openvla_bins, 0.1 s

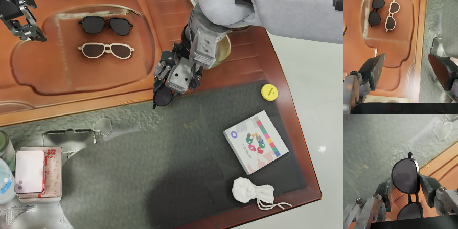R -17 -49 867, -36 50 79, -92 -32 -22, 42. L -222 -154 639, 9 20 98, 33 92 -22, 64. Camera 857, 27 -33 -91

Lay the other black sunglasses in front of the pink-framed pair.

120 124 127 125 134 145 0 128 128 128 128 128 128 186
